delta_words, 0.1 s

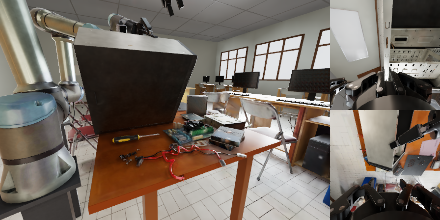R 50 -287 660, 38 91 19, -40 -3 92, 82. L -52 -176 653, 73 43 -53, -18 87 45, 15. Camera 271, 0 24 97, 100 0 0

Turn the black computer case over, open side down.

R right 0 open 1 L left 7 down 2 away 16 tipnear 2 close 15
